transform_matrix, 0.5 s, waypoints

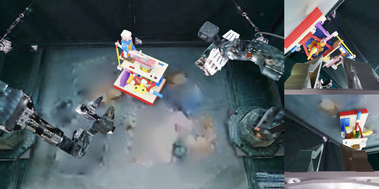R 193 -236 231, 40 48 -78, -78 62 -2, 37. L 90 93 124, 88 -47 3, 35 68 64, 40. Camera -313 -21 961, 45 -1 -89, -1 -100 1
right matrix: -0.477 -0.782 0.401 0.193 -0.619 0.623 0.479 -0.236 -0.624 -0.020 -0.781 0.231; gripper: 0.037
left matrix: 0.321 0.349 0.880 0.090 0.556 0.683 -0.474 0.093 -0.766 0.642 0.025 0.124; gripper: 0.040

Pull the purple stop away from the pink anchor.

right matrix: -0.477 -0.782 0.402 0.193 -0.618 0.623 0.479 -0.236 -0.624 -0.020 -0.781 0.231
left matrix: 0.058 0.471 0.880 0.159 0.096 0.875 -0.475 0.068 -0.994 0.112 0.006 0.070
